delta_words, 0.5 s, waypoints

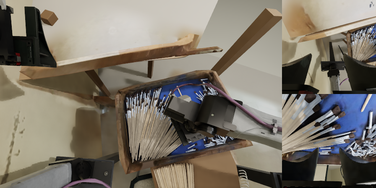R 170 543 23, 3 100 -2, 93 -2 36, 55. L -257 258 180, 4 88 48, 100 0 -8, 87. Camera 577, -3 94 34, 100 3 0

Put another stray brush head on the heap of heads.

R left 2 down 5 near 8 ccw 1 tipleft 1 open 1 L right 0 tipaway 0
